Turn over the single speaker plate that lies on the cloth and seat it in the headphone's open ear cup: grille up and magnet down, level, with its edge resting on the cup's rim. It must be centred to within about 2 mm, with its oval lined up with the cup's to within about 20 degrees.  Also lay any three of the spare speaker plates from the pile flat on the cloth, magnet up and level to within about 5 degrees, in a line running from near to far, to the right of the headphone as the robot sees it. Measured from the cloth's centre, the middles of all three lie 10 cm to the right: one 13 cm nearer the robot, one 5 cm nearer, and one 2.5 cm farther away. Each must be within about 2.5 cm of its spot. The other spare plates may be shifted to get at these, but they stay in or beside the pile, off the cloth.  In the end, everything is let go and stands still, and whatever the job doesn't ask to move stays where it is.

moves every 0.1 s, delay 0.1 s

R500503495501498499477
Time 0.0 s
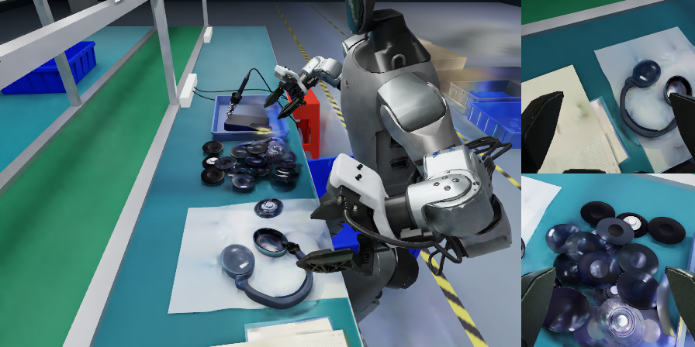C536 R506598460427559465459503591082e573582449 L513579323423558528534499594082e574577326

R500505489502496498477
R499511477506490496487
R499514467508486494500e508491507
R500518461509484493500e506490510
R500518458509483492500
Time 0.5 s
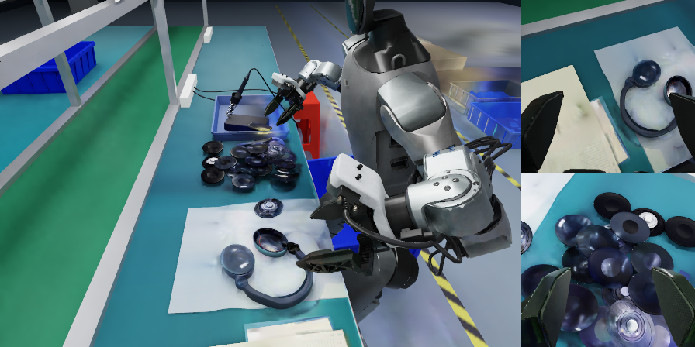C536 R506602453435565462449499586060e574581449 L513579323423558528534499594082e574577326

R499513467505487495500
R500514470507487494500
R500516467508486494500
R500513471507488494500
R501514470507488494500
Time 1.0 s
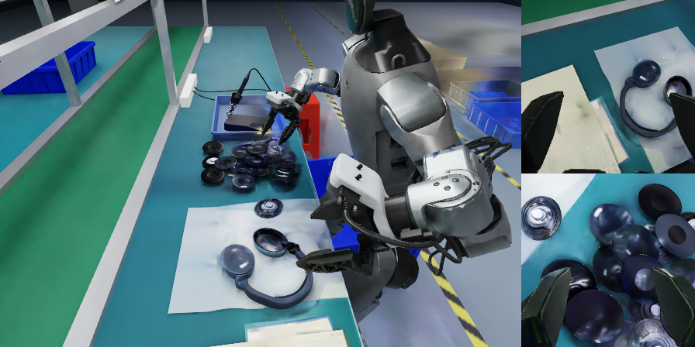C536 R506609438450575457432497573060e572579454 L513579323423558528534499594082e574577326

R501516467508487493500
R501514472507488494500
R503515471507488494500
R503517468508487493500
R502514473508489494500
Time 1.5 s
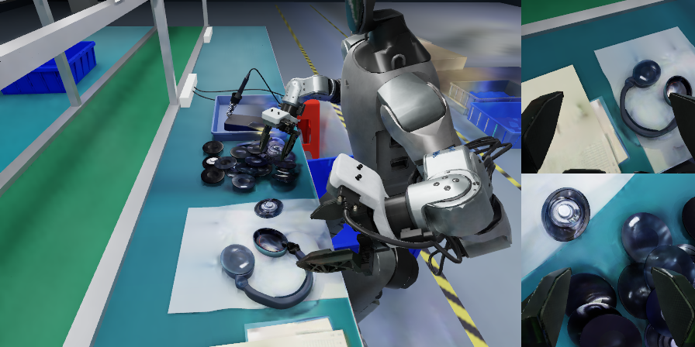C536 R505614425465583456419496558060e561581457 L513579323423558528534499594082e574577326

R505518474508489492500
R505518474508489492500
R503516475508489494500
R504515479507491494500e476507485
R504513482506492495500e483506485
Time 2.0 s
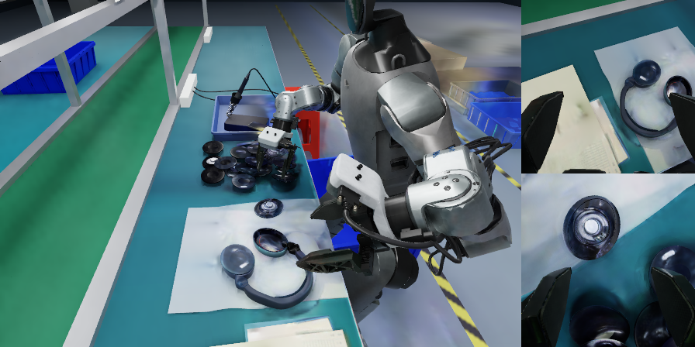C536 R505620413479590461410498543060e545583455 L513579323423558528534499594082e574577326

R501510485505493496500
R500508489505494498500
R500506490503496498500
R500504492502497499500
R499502493502497499500
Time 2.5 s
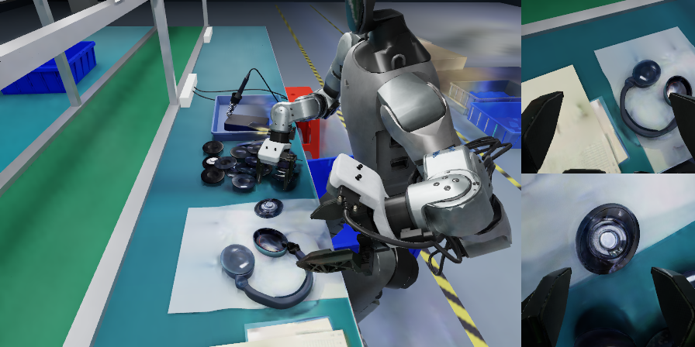C536 R506624408487593465406500535060e540585450 L513579323423558528534499594082e574577326

R498501493502497500500
R498501493502497500500
R498502493
R498502493501498500500
R497501495
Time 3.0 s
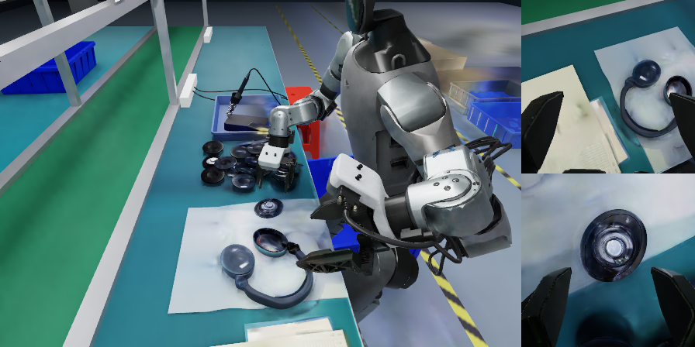C536 R506625405491594467405502531060e537585448 L513579323423558528534499594082e574577326

R497499497
R497498498
R497498497
R497498497
R497498498
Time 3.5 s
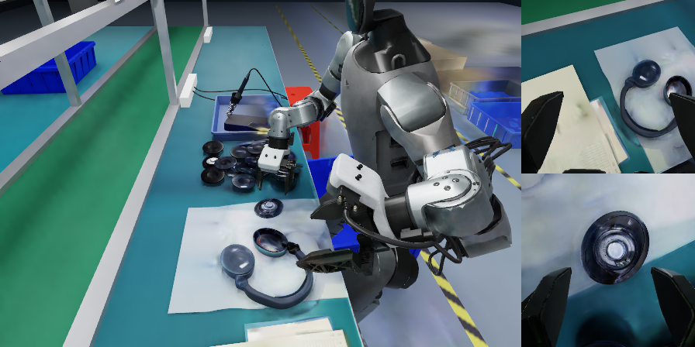C536 R506626405492594467405502530060e536585447 L513579323423558528534499594082e574577326

R498498499
R498499499
R498499499
hold
hold
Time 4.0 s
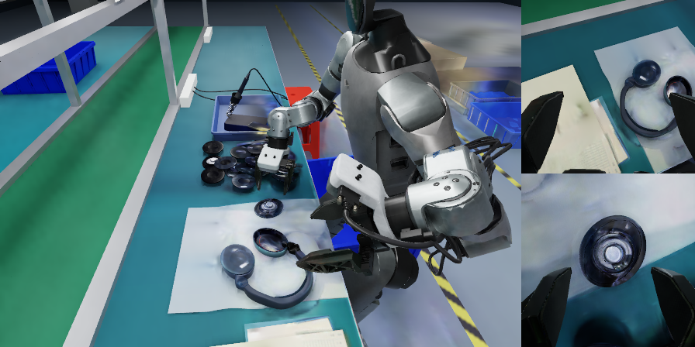C536 R506625404491594467405501530060e536585447 L513579323423558528534499594082e574578326

hold
R500504499 L500500501
R501507497 L500501502501501500500
R501512496500499501500 L499501504502502500500
R500515496 L499502506503503500500
R500515496 L499501507503503500500e506495499
R499514498 L499502509505504500500e507494499
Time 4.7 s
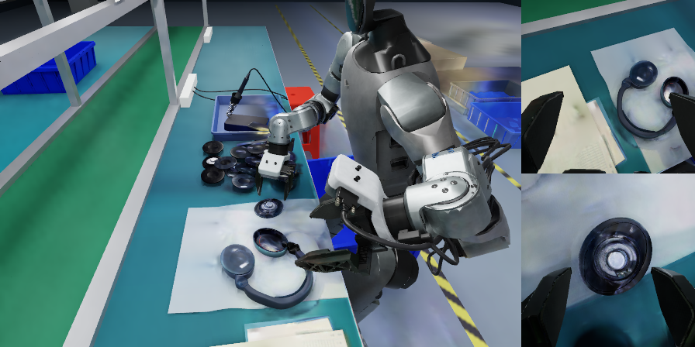C536 R506630403490594467404500529060e538586445 L513579324424557531535496594082e573578326

R499514498 L498502512506505500500
R499511499e509504495 L496502514507506501500
R500508499e508504496 L497504516508507500500
R499506500 L497505517509507499500
R499505500 L497505517509507499500e504497500
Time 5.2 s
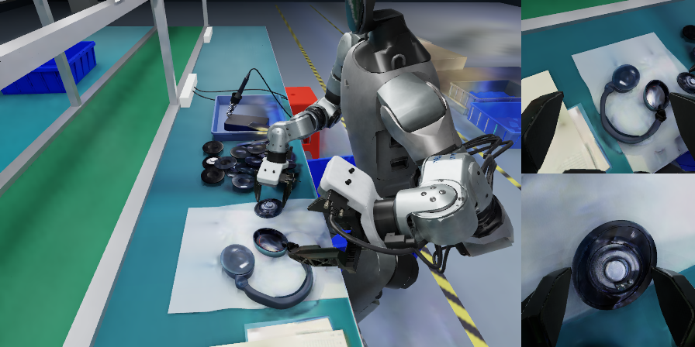C536 R505634402490594467404500529060e541588443 L512581329427554542542487590082e575577326

R500505501500500500489 L498505518509507499500e505496500
R500504500499500500489 L498505518510508500500
R501503500499500500494 L496503518510508501500
R501502499 L497504518509507500500
R501502499 L497504518509508500500
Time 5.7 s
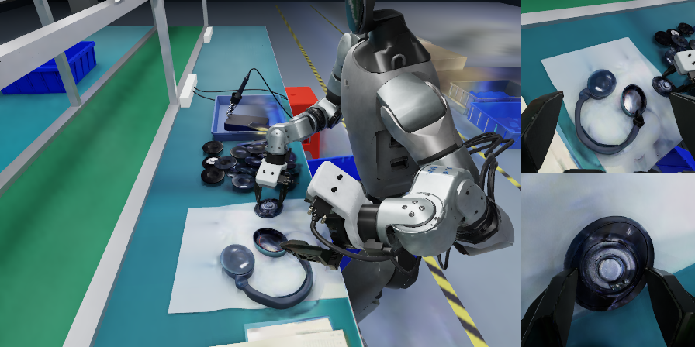C536 R504636403489594468404499529049e541588443 L511583335432549554549476584082e575577327

R502502499 L498505518509508500500
R502502499499501499460 L498505518510508500500e500501500
R502502499499501499460 L498504519510508500500e500500500
R502502500500501499460 L497504518510508500500
R502502500500500499460 L497503518509507500500
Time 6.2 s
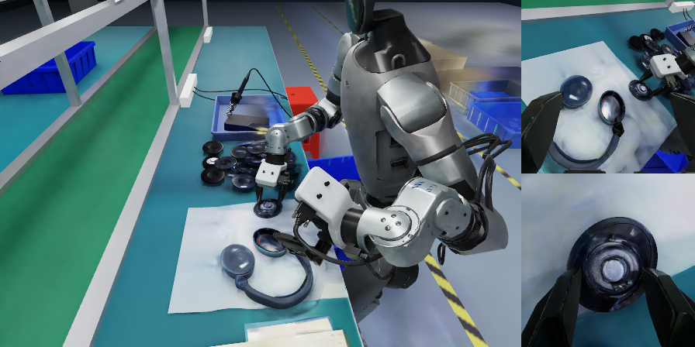C536 R504636402489594467404499529043e541588443 L510585342438541567557464574082e574579327

R502497500500500499460 L497504518509507500500
R502492500 L498504518509507500500
R502486499498500500490 L498503516508507500500
R501482497497499501490 L499502514507506500500
R501481498496499501490 L499502512506505500500
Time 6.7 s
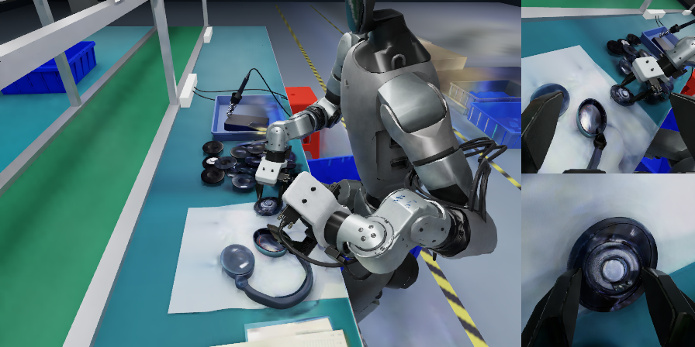C536 R504633402489593466405500530043e541588443 L508587350446531579564454562082e571581328

R501486498497499500490 L499501509505504500500
R501486497491500501490 L499502511506505501500
R499484495485500502490 L498503513507506501500
R499487495487500502490 L499502511505505501500
R497486493485499503490 L499502512505505500500e497500498
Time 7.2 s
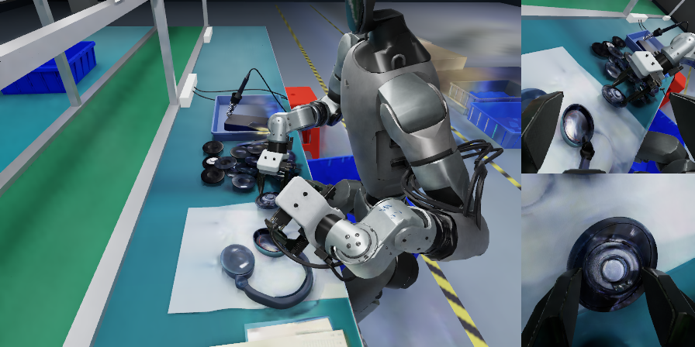C536 R505628401489589456405503530043e544588446 L508589354452524584567448553082e570583329

R499486493482499503490 L498502514507506500500e496500499
R500483491477499503490 L497502517509507500500
R497481491476499505490 L497503518510507501500
R497480490476499505490 L498503518510508501500
R499482491476499504490 L499503518510508501500
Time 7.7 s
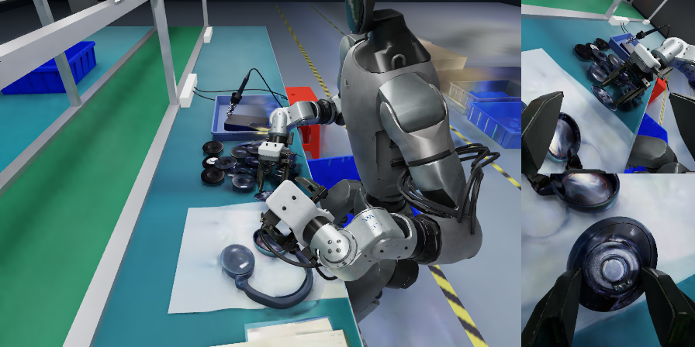C536 R505623399485573434405507529043e552588447 L507590360459515590571443542082e567584329

R499481491475499504490 L499503517509508500500
R500482491475499504490 L499504518509508500500
R500481491475499504490 L498504518509508500500
R501481491475499503490 L498504518510508500500e490503500
R501481492475499503490 L498503518510507500500e490502499
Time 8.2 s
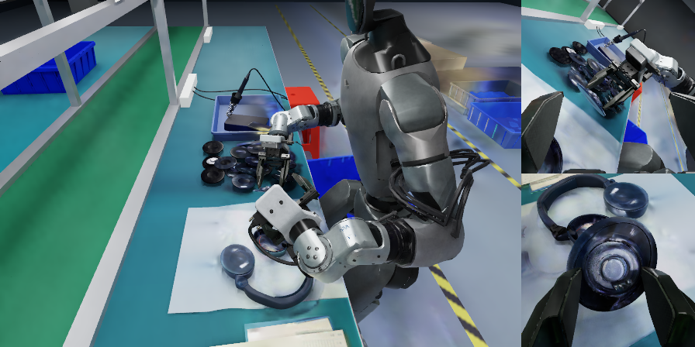C536 R504617396482547413404511526043e557588446 L506593367469503595574437526082e563587331

R502481493475499503490 L499502518510507501500
R502482494475499503490 L498501518510507501500
R502482494476499503490 L498501517510508501500
R501487496483500502490 L499501512507506501500
R501486497484500502490 L500501511506505501500
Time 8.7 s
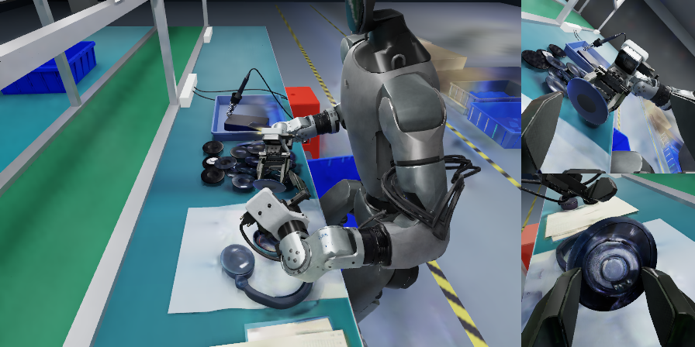C536 R504611393481515403404516521043e557589442 L505595374478490597575434510082e558588333

R501485497484499502490 L500501511506505501500e492500499
R501485497484500502490 L499500511506505501500e490499497
R501486497486500502490e496500502 L499498510506504501500
R501486498487500502490e497499504 L498497509505503501500
R502487498488499501490 L498497507504502501500
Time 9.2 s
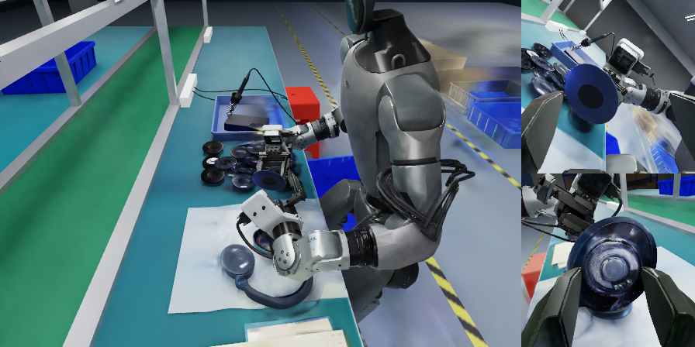C536 R503606392481496402403517518043e556590440 L505596377484483597574433501082e555589333

R502487498489500501490 L499497506504503502500
R502488498490499501490 L499497506504503502500
R502490498492499501490 L499497505503502502500e494497495
R501491498493499501490 L500498504502502501500e496496494
R501491499493500501490e497498507 L499496503503501502500
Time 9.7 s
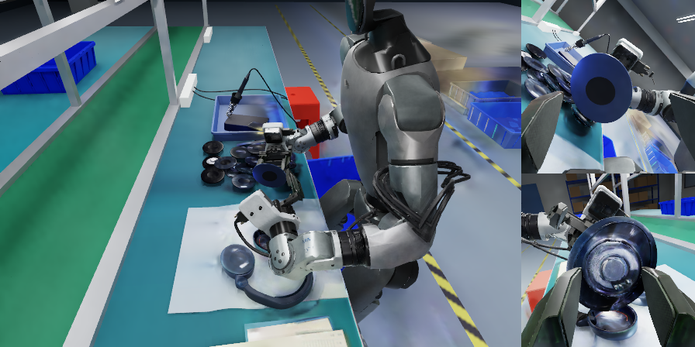C536 R504603391481485403403518516043e555590440 L505597379486480597574433497082e553589334

R501491499493500501490e496498508 L498495504504501502500
R502492499493500500490 L498495504503501502500
R501492498493500500490 L499495504503501502500
R501493500495500501490 L500497503e496497496
R502493499495499501490 L499497502e496496494
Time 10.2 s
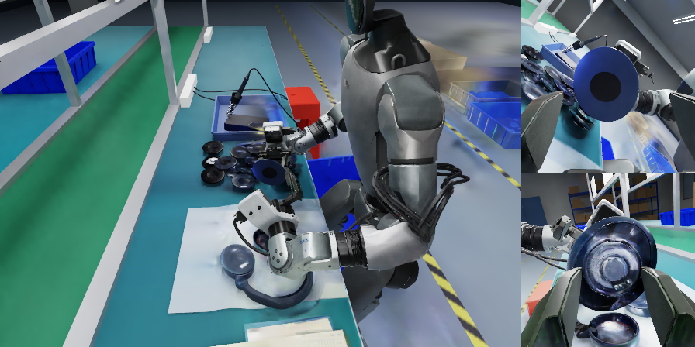C536 R504600391481478404403518515043e554590441 L505597380488478597575434494082e552589333

R502492499494499501490 L499498502501501501500
R501492499494499500490e497499504 L498497503
R501493500495500500490e496498506 L498498502502501501500
R501494500495500500490 L499499502
R501493499494500500490 L500499502
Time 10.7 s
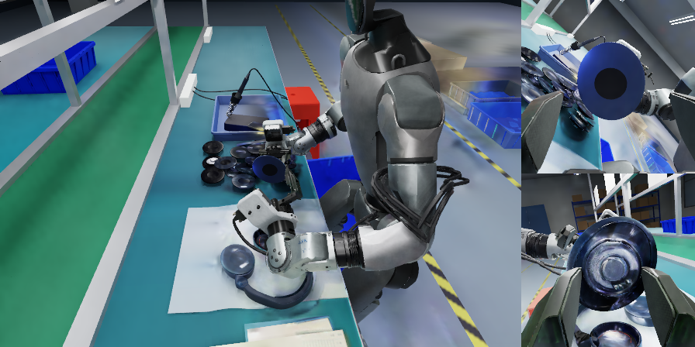C536 R504599391482473405403518513043e553590442 L504597381488477597575434493082e551588332

R501493500494500501490 L500499502
R502493499495500501490 L500499502501502501500
R501495500496500500490 L500499502e495496495
R501496500e497499505 Le496496495
R501497500e497498505
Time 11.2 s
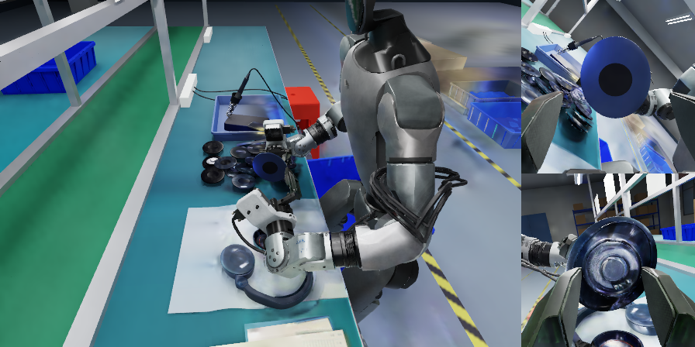C536 R504597390482468407403518513043e552590442 L504597381490476596575434491082e550588332

R501498500 L499499501
R501498500
hold
hold
hold
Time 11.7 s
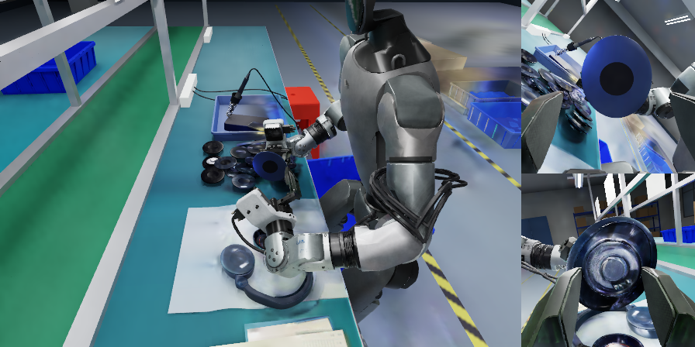C536 R504596390482467408403519513043e552590443 L504596382490475596575435490082e550588331

hold
hold
hold
L499498504500499498500
L499495507501498497500
L500493513502498496500
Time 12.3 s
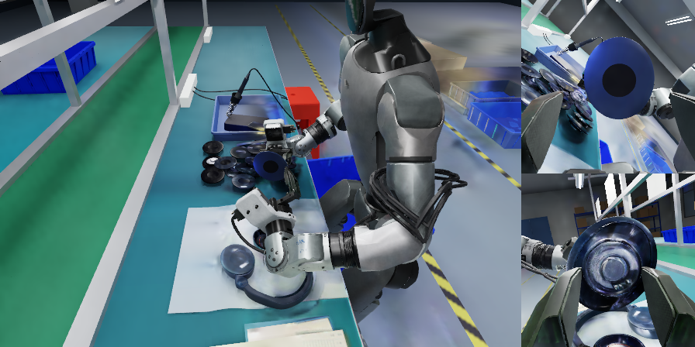C536 R504596390482466408403519512044e552590443 L504596382490475596575434491082e550587331

L500493515502498496500
L500494514501498496500
L501497513501499497500
Re496498505 L502498513
Re495498506 L502499510
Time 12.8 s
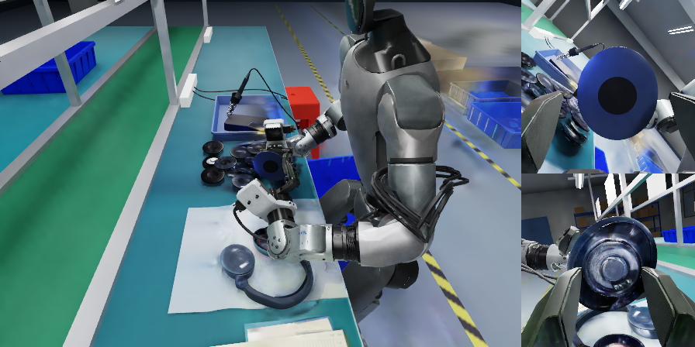C536 R504596390482467408403519512044e552589443 L503594387485474595572431492082e551588332

L503499507
L502500504
L502500503
L502501502
L502501502
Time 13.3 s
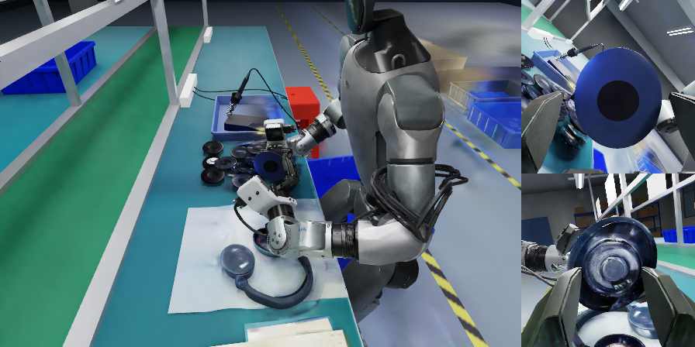C536 R504596390482466408403519512044e551589444 L504594389485474595572431492082e551589333

L502500502500500500460
L502501501500500500460
L501500501500501500460
L501500500500501500460
L501500500500501500460
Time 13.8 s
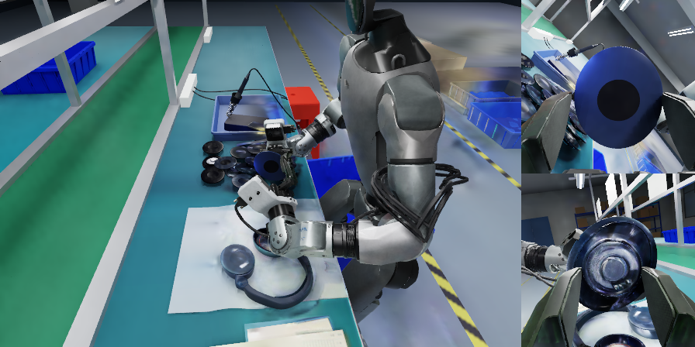C536 R504596390482466408402518512044e551589444 L504594390485474595572431492068e552589333

hold
R500500500500500500514
R500500500500500500513
R500500500500500500511
L498501500
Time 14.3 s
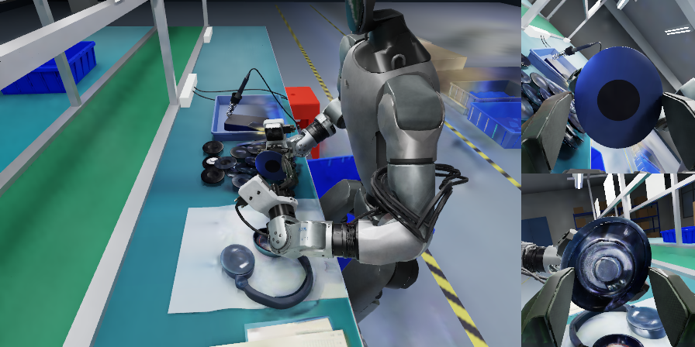C536 R504596390481466408403519513055e551589444 L504594390486473595571431491068e552589333

L498501500
hold
R500500505 L499501497498499500490
R501501510501499501500 L499502493497499500490
R499502516503500501527 L500503491494499500490
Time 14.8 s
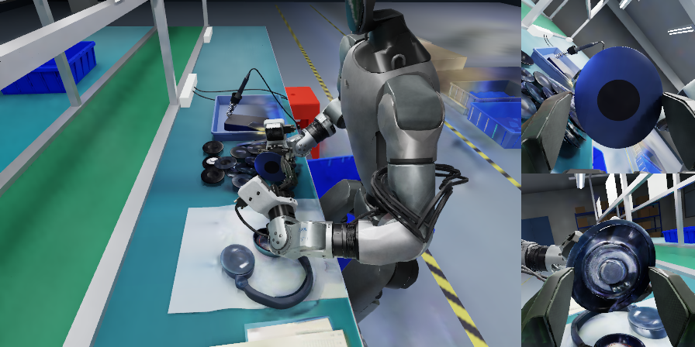C536 R504596391483467407402518512055e551589445 L504595389485475596571430493068e552589333

R498503518505501500527 L500504491493499500490
R498504518506501500515 L501504492492499500490
R498502515505500500500 L501504494493499500490
R497503515506500501500e496492515 L501505494492499500490
R497505516508500501500 L501506494490499500490
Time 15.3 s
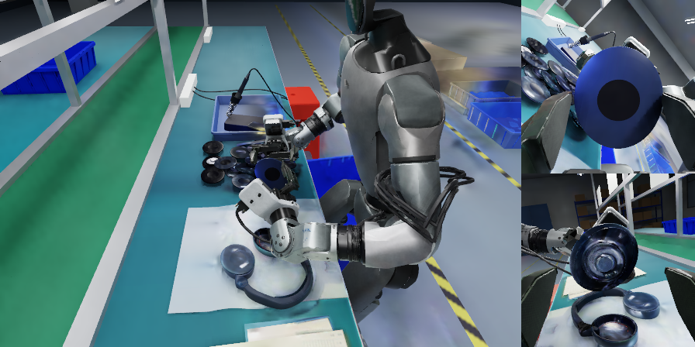C536 R504598397484474405402517512081e551587449 L504597386484486598571429501068e553587330

R497506517510500502500 L501507494488498500490
R497506514509501501500 L501506495490498501490
R496506514509500501500 L501506495490499501490
R496506514510500502500 L501507494489499500490
R495507517511500502500 L502508494487499500490
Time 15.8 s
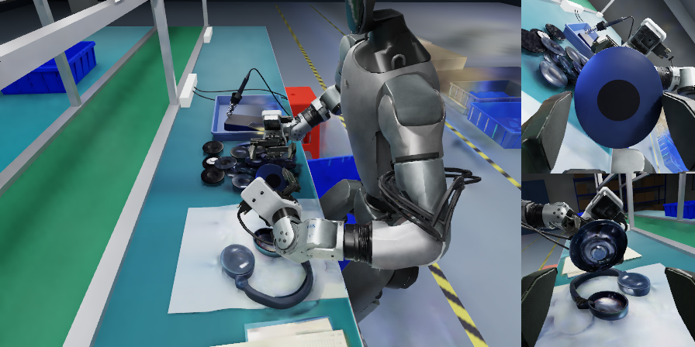C536 R504601403486487402402514512081e549583455 L505600384482501598571430514068e554585327

R495507516510501502500 L502507495489499500490
R495506515510500501500 L501507495490499500490
R495507516511500501500 L501507494489498500490
R495508518512500502500 L502508493488498500490
R495506516510501502500 L502506494489499501490
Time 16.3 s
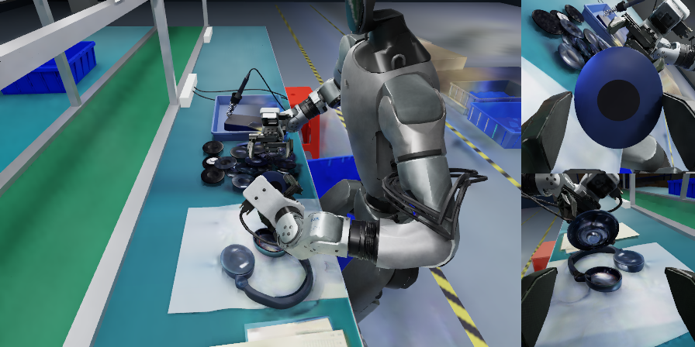C536 R503604409489502401401511511081e548580459 L506604382481518596570433526068e555582324

R494507516511501502500e495488511 L501506494489499501490
R494507518512501502500e494487511 L501507494489498500490
R495508518512500502500 L501508493488498500490
R495506515509501502500 L501507494490498500490
R495507517510501502500 L501507494489499500490
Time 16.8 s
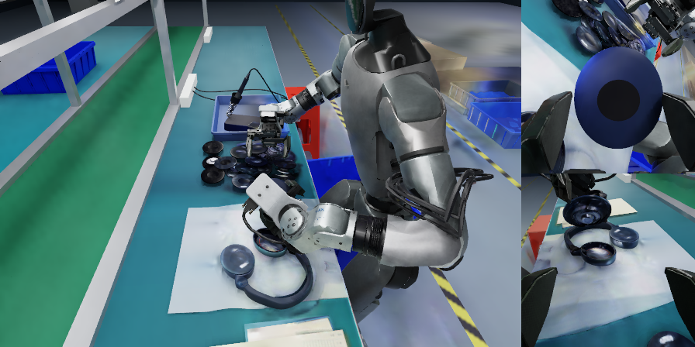C536 R502607415490516402401507511081e547576463 L506607381479532592569438537068e556580322

R495507518511501502500 L501508494488499500490
R493507520512501502500 L501508493487499500490
R493506518511501502500 L501506494490499500490
R493507518511501502500 L501506494490498500490
R493507519511501502500 L501506494489498500490
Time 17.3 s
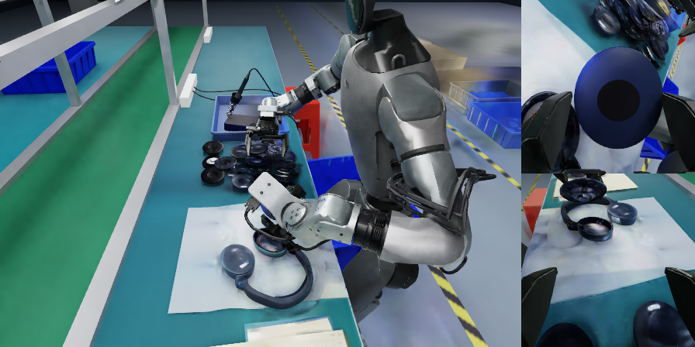C536 R502610421492531405401504510081e545573465 L507611378478548585568445549068e556578321

R493507521512501503500 L501507493488498500490
R493506519511501502500 L502506494490499500490
R493506519511501503500 L501506494490499500490
R493506519512501503500 L501506494489499500490
R493507521513501503500 L502507493488499499490e497504503
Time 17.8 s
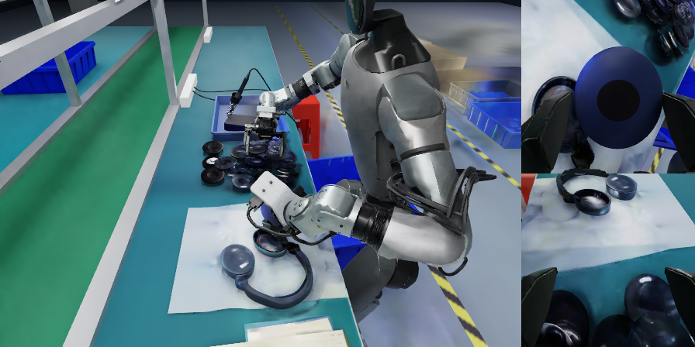C536 R501614427493544411400501508081e544570467 L507614376476561575567454559068e555578321

R493505519511501502500 L503507494489499499490e498505504
R493505518510500502500 L502507493489498500490
R493506520511501502500 L500508491488498500490
R494507522513501502500 L501508492487498500490
R494506520512501502500 L501507494490499500490
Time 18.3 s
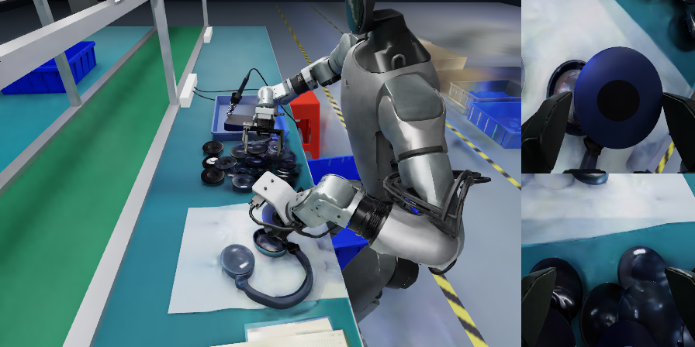C536 R499617433493557418400498507081e543568468 L508618374474573564565465567068e554579322

R494505519511500502500 L504507495490499499490
R493505519511500503500 L503508494489499499490
R493506522512501503500 L504508495488499499490
R493505520511501503500 L504508494489500499490
R493504519511501502500 L504507495490500499490e493498499
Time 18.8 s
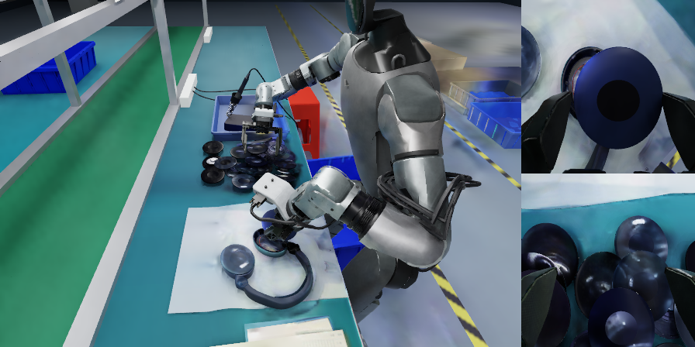C536 R499620439494569428400495504081e542566469 L508621372473582550564476573068e551582324

R493504518510501502500 L503506494491499499490e492495496
R494503518510501502500 L504506496492499498490
R494503516508501503500 L503506498494499498490
R494502516508501503500 L503506497494499498490
R494501514507501503500 L503506496494499499490e494495496
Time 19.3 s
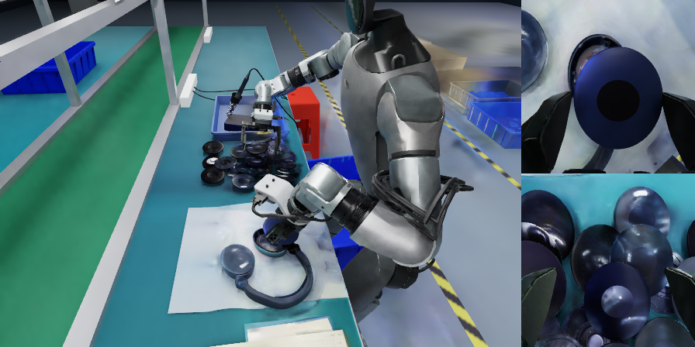C536 R498623444494577437400494502081e541565469 L509623370473588540563485576068e548582324

R494499512505501502500 L502503497496499499490e494491493
R494499511505502502500 L502503498496499499490
R494499511505502502500 L502503501498499499490
R495500512506502502500 L501503498496499499490
R495500511505501502500 L501503497496500499490
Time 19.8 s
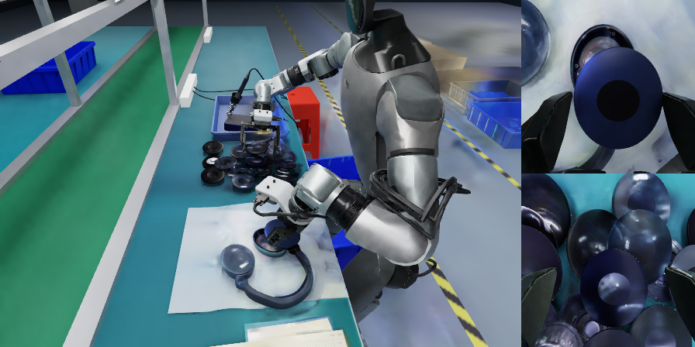C536 R497624447493581441400493501081e541564469 L510624369473591533562490577068e546580323

R495499511505501502500 L502503498496500499490e494494496
R495499511504501502500 L502503497496499499490e495492495
R494499511504501502500 L501503498497499499490
R494499511504501502500 L502503500
R494499510504501502500 L500502498498499500490
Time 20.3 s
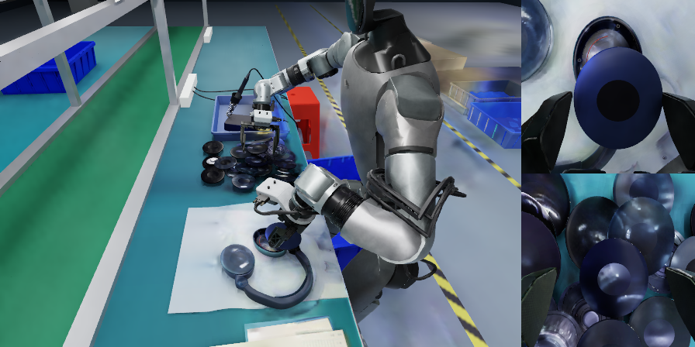C536 R497625449494583445400492500081e541564470 L510626368474593528563494578068e544579323

R495499509504502502500 L500502498497499500490
R495499509504502502500 L500502498497499500490
R495498509504502502500 L501502498
R496499509504501502500 L500502498497499500490e496496498
R495499510504501502500 L500502498497499500490e495496498
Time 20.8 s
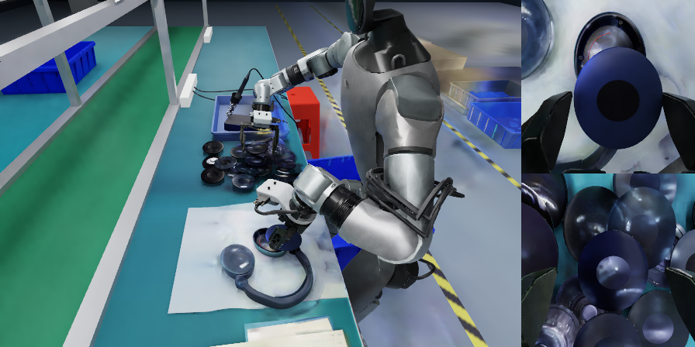C536 R497626450493585448400492499081e540563470 L510626368474593525562497578068e544580323

R495499510504501502500 L501502498497499499490
R494498510504502502500 L502503498498499499490
R495498509503502502500 L500501498
R495497508502502502500
R495496507502501502500
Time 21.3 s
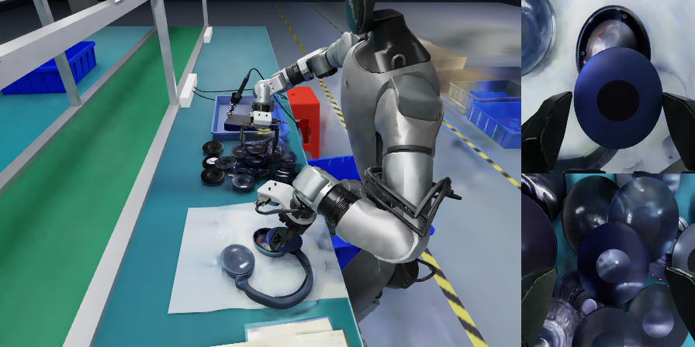C536 R497626451493587451400492499081e540563470 L511627367474594521562500579068e542579323

R495496507
R495497507501501502500
R495497505
R496497504
R498498500
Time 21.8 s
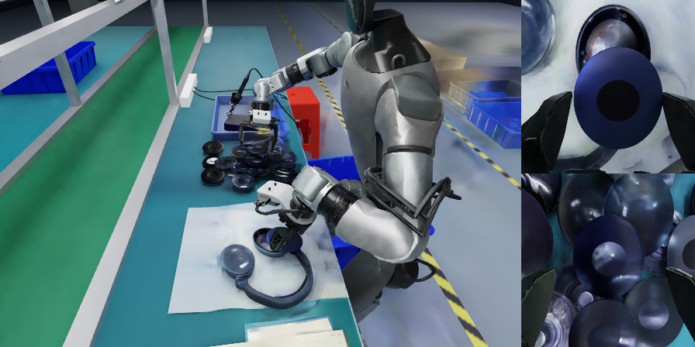C536 R496626453492587452400490499081e540563470 L511627367474594521561499579068e542579323

hold
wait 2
L498501501
L495502503
L493503504
L494503503
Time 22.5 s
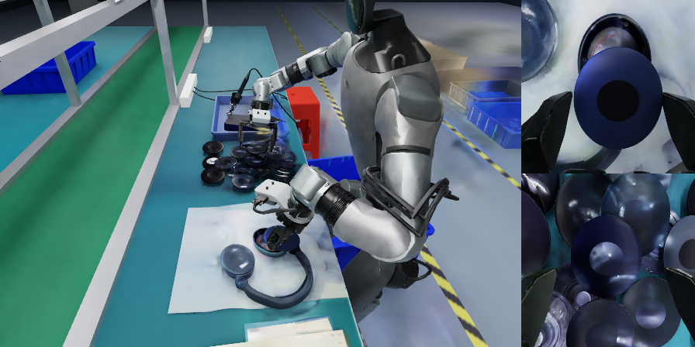C536 R495625453491587452401490499081e540563470 L509627368473594522561499579068e541579324

L495504502499501500490
L496503502
L496503503
L497502502
L498503501
